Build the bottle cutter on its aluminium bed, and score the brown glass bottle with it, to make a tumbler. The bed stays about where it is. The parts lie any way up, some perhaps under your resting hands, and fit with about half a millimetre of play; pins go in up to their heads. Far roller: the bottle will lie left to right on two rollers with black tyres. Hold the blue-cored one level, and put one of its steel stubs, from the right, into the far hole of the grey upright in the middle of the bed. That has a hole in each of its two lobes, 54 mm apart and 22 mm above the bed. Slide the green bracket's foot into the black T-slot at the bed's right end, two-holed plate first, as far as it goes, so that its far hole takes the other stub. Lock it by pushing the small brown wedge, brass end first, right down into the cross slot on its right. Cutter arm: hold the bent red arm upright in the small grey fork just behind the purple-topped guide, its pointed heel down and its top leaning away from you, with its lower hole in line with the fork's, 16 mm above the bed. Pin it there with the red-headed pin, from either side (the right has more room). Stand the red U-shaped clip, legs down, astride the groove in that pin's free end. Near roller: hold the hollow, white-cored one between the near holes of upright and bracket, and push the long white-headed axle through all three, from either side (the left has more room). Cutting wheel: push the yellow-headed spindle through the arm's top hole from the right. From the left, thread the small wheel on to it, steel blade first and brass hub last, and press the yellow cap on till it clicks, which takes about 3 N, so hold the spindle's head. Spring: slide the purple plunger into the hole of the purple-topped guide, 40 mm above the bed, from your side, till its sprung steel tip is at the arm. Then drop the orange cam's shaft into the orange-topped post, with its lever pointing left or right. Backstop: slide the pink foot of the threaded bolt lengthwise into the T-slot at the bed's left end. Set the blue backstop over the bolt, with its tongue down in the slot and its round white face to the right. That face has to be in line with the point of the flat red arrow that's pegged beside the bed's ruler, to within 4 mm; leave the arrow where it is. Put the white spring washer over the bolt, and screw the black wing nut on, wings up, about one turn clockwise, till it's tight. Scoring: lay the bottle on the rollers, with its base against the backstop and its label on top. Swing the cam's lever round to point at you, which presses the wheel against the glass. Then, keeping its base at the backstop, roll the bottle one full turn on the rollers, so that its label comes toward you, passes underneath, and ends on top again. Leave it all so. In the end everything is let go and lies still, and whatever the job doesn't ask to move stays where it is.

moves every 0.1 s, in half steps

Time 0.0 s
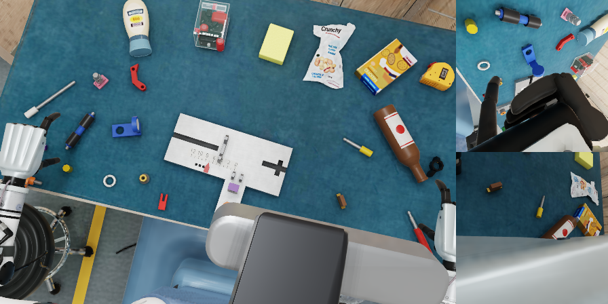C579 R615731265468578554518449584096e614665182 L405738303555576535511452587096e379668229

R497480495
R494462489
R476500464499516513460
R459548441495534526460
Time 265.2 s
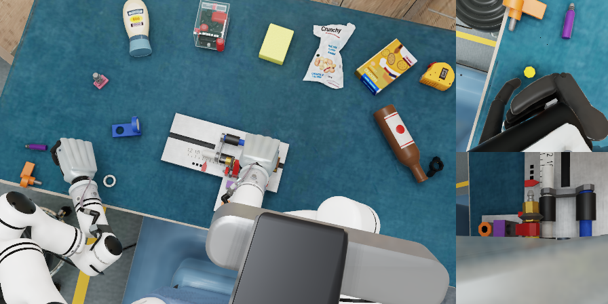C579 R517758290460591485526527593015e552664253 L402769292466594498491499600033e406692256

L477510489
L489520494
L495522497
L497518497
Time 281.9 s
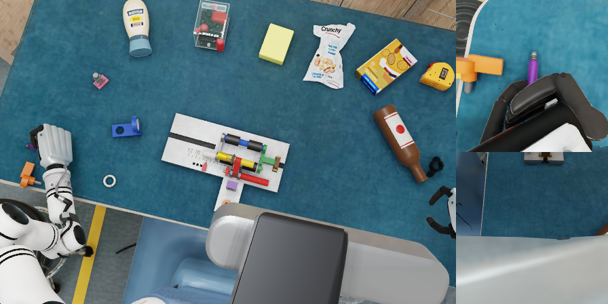C579 R615732262445582515526500597025e610637180 L381778306449586505510500600013e401693250

Le457510442
hold
hold
hold
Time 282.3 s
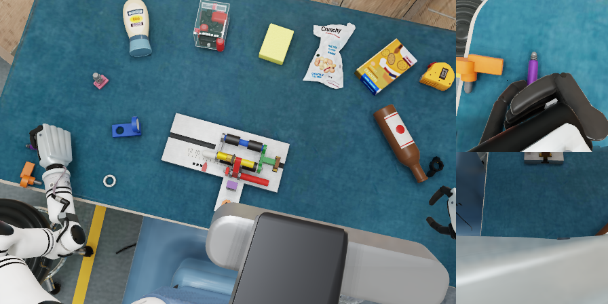C579 R615732262445582515526500597025e610637180 L381778306450587505509499600013e396694244

hold
L500472500
L500444500
L518416496499504484491
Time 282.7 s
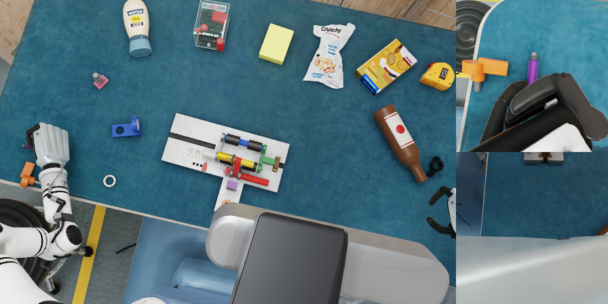C579 R615732262445582515526500597025e610637180 L381772305452588504510501600013e393687245

L541408489493510469491
L569434479489518457491
L592468470486520452491
L602490460480524447491
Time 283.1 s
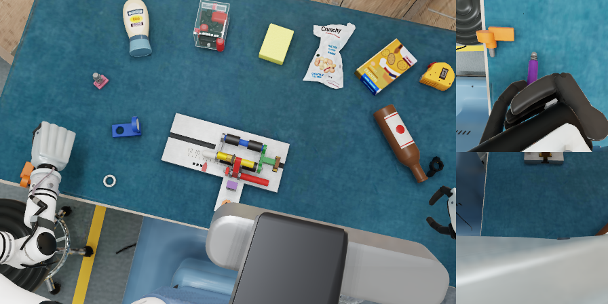C579 R615732262445582515526500597025e610637180 L397761300484599499522504598013e385667244

L600492462481524443491
L590496464482526445491
L589498465482526445491
L579498469482528445491
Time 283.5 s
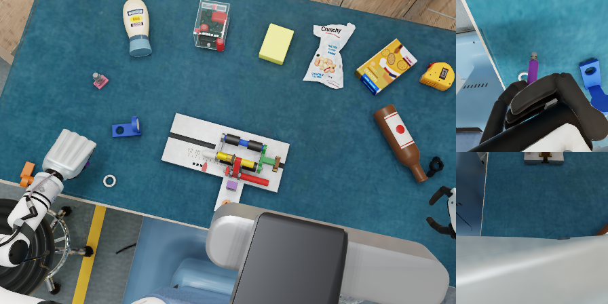C579 R615732262445582515526500597025e610637180 L418761292529594485538503592013e382658240

L578500471484528444491
L573502470505542487491
L581504468527554521491
L596496469532552524491
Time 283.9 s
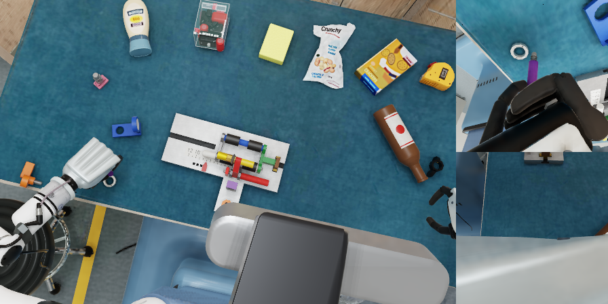C579 R615732262445582515526500597026e610637180 L433761286527594481565496576013e382661241

L592496470532552526491
L591496468530552524491
L591498468530552526491
L593498466530552526491
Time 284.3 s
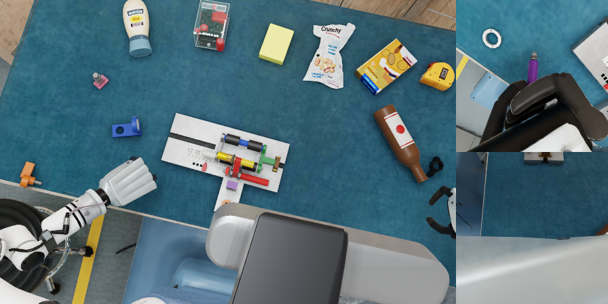C579 R615732262445582515526500597026e610637180 L450761281501600500590499545013e385665244

L595498465530550524491
L597498467530550526491
L599498464528550527491
L606498461528550525491
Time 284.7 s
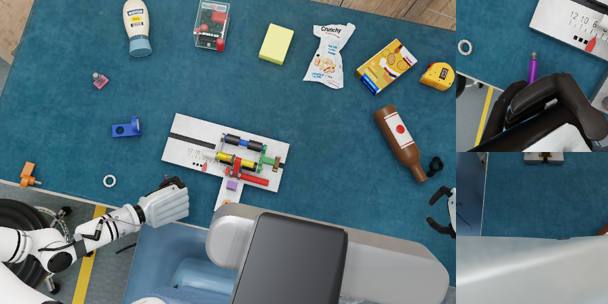C579 R615732262445582515526500597026e610637180 L469761274484595528599514509013e391671251

L608500458528550525491
L611500456523544524491
L609502454522540524491
L601508458516532519491
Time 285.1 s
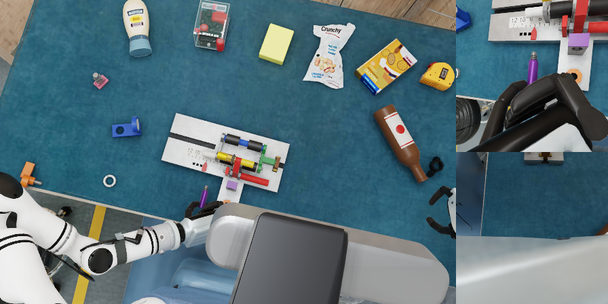C579 R615732262445582515526500597026e610637180 L492760267481584552593532482013e408679264

L592510462514528515491
L557522481508514509491
L530534498
L509526514
